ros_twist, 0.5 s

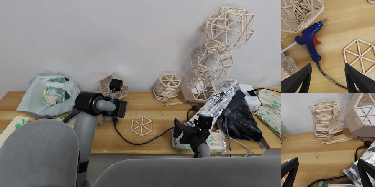R 386 -138 123, 97 10 -20, 6 -98 -19, 90. L 442 155 148, 56 -12 -82, -23 -97 -1, 50. Base. Camera 63 63 634, 69 -1 -72, -2 -100 0

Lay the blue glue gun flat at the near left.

right_twist: {linear: {x: 0.000, y: 0.000, z: 0.000}, angular: {x: 0.00, y: 0.00, z: 0.00}}
right_gripper: {position: 0.089}
left_twist: {linear: {x: 0.038, y: 0.043, z: -0.086}, angular: {x: 0.01, y: -0.01, z: 0.52}}
left_gripper: {position: 0.049}
cmd_vel: {linear: {x: 0.000, y: 0.000}, angular: {z: 0.000}}
